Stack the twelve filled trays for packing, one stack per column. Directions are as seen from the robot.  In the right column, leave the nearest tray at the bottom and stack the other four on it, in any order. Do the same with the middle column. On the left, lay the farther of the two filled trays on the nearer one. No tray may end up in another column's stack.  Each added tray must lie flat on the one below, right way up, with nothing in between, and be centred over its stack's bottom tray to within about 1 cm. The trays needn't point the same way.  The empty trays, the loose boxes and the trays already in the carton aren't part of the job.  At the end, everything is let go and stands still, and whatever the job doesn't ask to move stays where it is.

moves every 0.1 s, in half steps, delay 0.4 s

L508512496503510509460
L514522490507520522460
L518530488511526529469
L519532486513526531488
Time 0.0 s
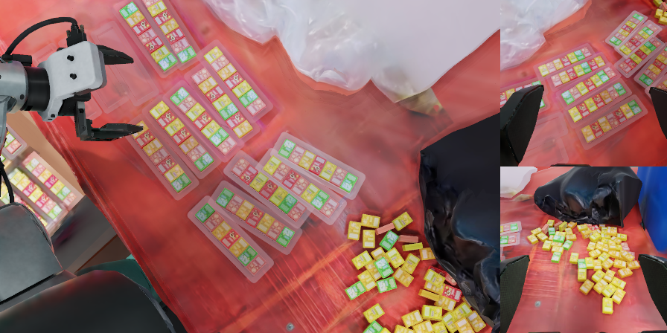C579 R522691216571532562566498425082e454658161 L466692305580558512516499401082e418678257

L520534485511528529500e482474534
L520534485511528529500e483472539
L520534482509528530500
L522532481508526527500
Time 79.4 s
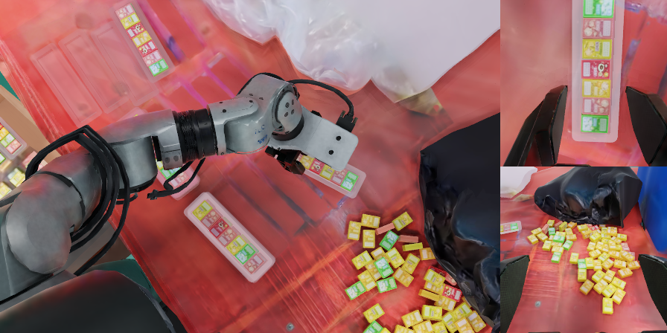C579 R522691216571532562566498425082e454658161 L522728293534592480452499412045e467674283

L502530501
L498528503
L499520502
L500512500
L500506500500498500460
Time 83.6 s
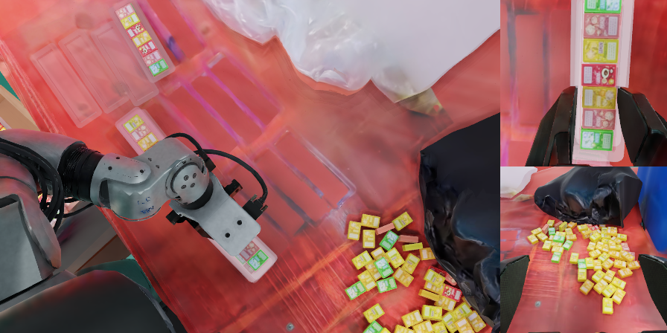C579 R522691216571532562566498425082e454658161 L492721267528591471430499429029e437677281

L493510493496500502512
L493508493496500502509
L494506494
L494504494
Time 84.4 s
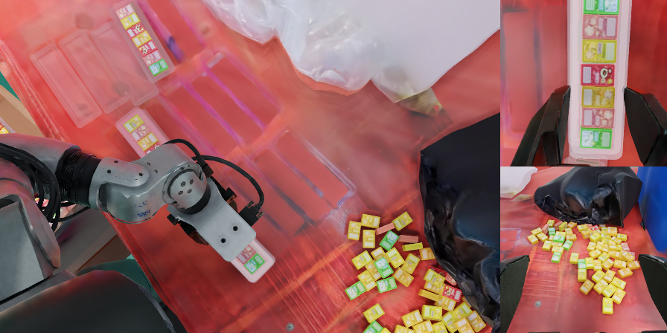C579 R522691216571532562566498425082e454658161 L492724266528591471428500430039e435677280

L480456515
L484470513
L495484504
L498496499
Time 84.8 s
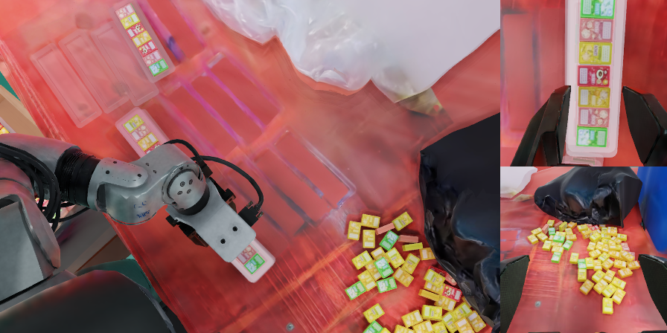C579 R522691216571532562566498425082e454658161 L491722266528591470429499430039e435677281

hold
hold
hold
hold
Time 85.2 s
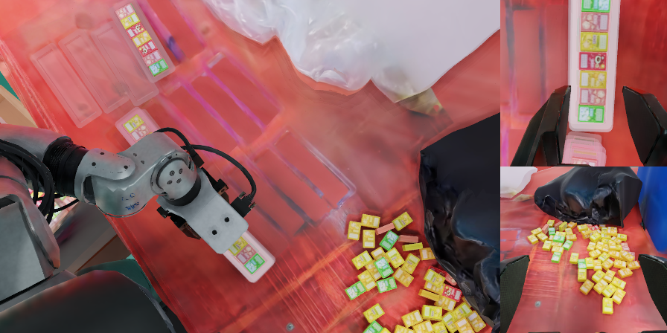C579 R522691216571532562566498425082e454658161 L489718268528591471429499430039e433675282

L489464531
L480428561
L477414591
L479418599
L487450569
L500474536e491476510
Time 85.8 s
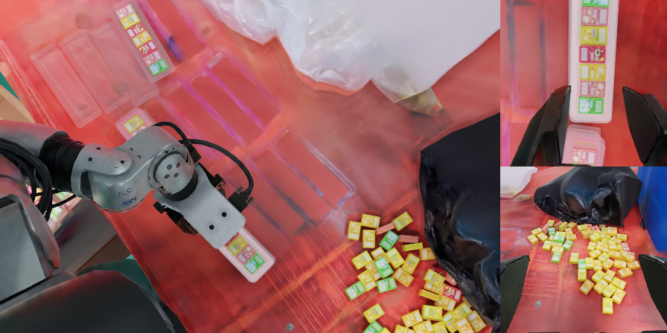C579 R522691216571532562566498425082e454658161 L487714271527592471429498430039e432673284

L503492509e498488506
L501498506
L502498504
L502500504
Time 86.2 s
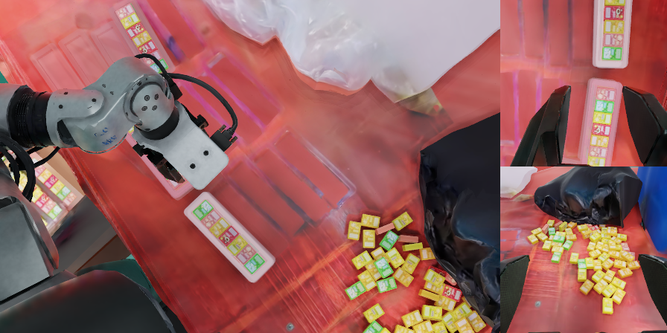C579 R522691216571532562566498425082e454658161 L484703284527591470429498430039e428665288

L502500504
hold
hold
hold
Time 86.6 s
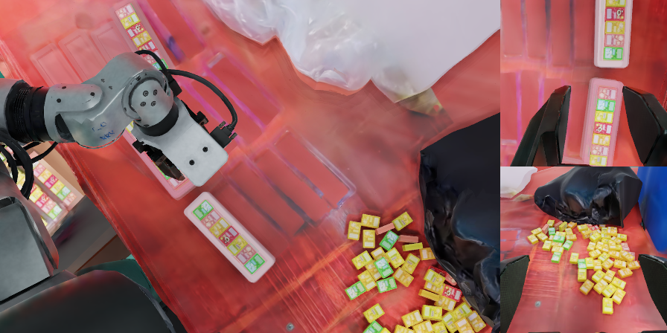C579 R522691216571532562566498425082e454658161 L484703285528591470429498430039e428664289

hold
hold
hold
hold
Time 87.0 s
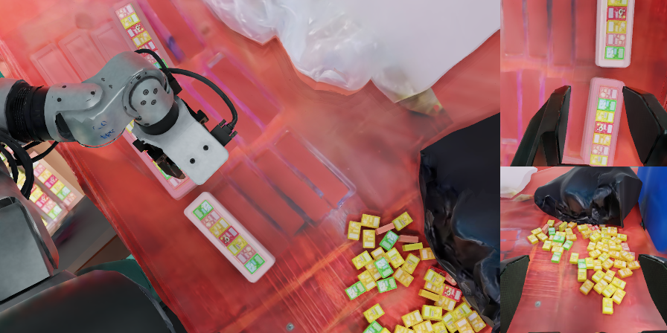C579 R522691216571532562566498425082e454658161 L484703285528591470429499430039e428664289

hold
hold
hold
hold
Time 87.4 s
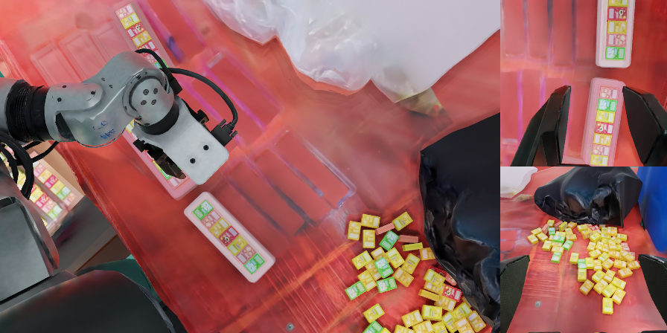C579 R522691216571532562566498425082e454658161 L484702285528591470429499430039e428664289

hold
hold
hold
hold
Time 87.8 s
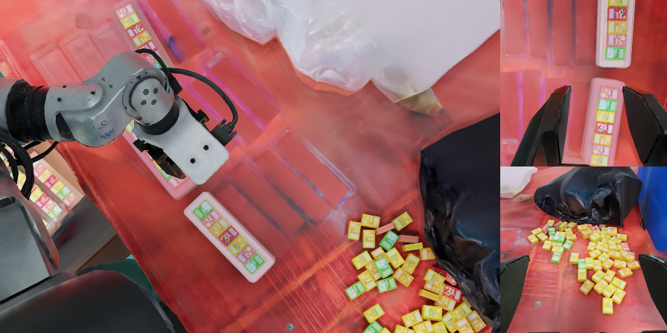C579 R522691216571532562566498425082e454658161 L484702285528591470429499430039e428664289

done
